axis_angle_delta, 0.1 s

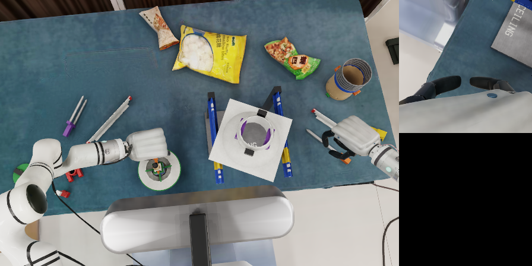R 330 -387 170, -18 38 -91, 90 44 0, 12, tips 3 103 113, -13 117 145, -18 69 92, -34 75 80, -50 77 69. L 374 106 115, -18 -2 -98, 9 -100 1, 12, tips -3 101 112, 16 115 143, 20 69 88, 37 74 78, 53 78 69. Camera 199 -6 1119, 22 -3 -97, -11 -99 0

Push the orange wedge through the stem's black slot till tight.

right position: 0.0 0.0 0.0; rotation: 0.26 -0.83 0.49 0.1; gripper: 1.7; thumb: 0.0 0.0 0.0; index: 0.0 0.0 0.0
left position: -0.6 -0.1 0.0; rotation: -0.24 0.60 0.77 0.1; gripper: 0.0; thumb: 0.0 0.0 0.0; index: 0.0 0.0 0.0
